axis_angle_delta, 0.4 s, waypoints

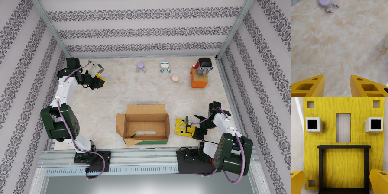R 146 -276 31, 8 41 -91, 97 -23 -2, 77. L 395 256 199, 44 -57 -70, -75 -66 7, 29. Camera -151 2 956, 49 0 -87, -2 -100 -1

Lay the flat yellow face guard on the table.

right position: 0.7 0.5 -1.1; rotation: 0.50 -0.82 -0.29 1.3; gripper: 7.7
left position: 0.0 0.0 0.0; rotation: 0.53 0.40 0.75 0.2; gripper: 3.0
